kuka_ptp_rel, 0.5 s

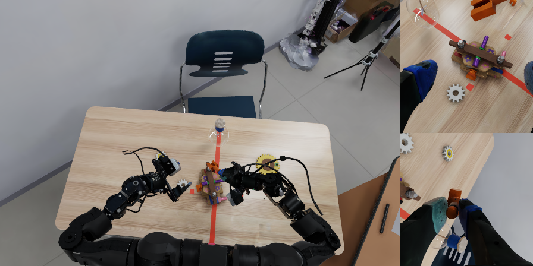R joints 35 48 -45 107 -40 39 27, 293 -6 268, 27 81 -52, 36 42 83, 9. L joints -32 -84 50 117 -72 -21 19, 279 125 281, 47 -68 -56, -81 -59 3, 80. Camera -28 50 1249, 44 3 -90, 9 -100 1

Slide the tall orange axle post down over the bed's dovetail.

R: PTP_REL {A1 -13.21, A2 -18.11, A3 6.28, A4 9.43, A5 38.88, A6 -0.38, A7 -66.07}
R: GRIP(0.0)
L: PTP_REL {A1 33.98, A2 27.70, A3 -49.97, A4 -10.23, A5 -14.77, A6 17.12, A7 39.44}
L: GRIP(79.9)
